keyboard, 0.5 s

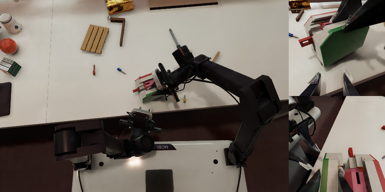R 31 801 299, -80 51 -31, -37 -2 93, 24. L -3 854 228, 22 31 92, 97 0 -23, 34. Camera 902, 0 95 33, 100 1 0

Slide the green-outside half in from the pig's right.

R> a5 w12 x24
